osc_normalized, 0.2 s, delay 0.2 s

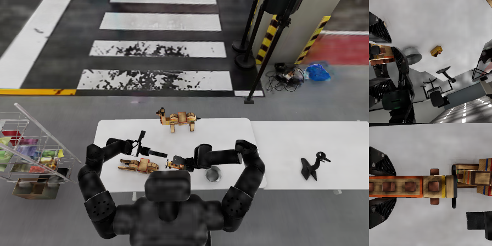R 374 -58 104, 22 36 -91, 97 -20 15, 31. L 430 49 190, -12 -94 -33, -43 -25 87, 58. Camera -94 -38 1429, 53 -4 -85, -4 -100 2

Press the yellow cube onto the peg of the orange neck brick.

[0.016, -0.059, -0.039, -0.102, -0.031, 0.409, 0.66, -0.002, 0.000, -0.001, 0.000, 0.000, 0.000, -0.21]
